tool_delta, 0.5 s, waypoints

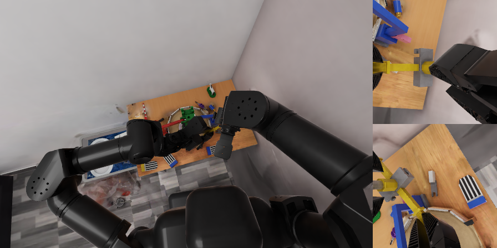R 151 651 226, 16 95 26, -96 9 28, 29. L 87 720 200, 68 64 36, 48 -2 -87, 10. Camera 908, -1 95 31, 100 1 0

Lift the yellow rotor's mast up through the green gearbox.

R500501500500500500501 L481542449505489501490
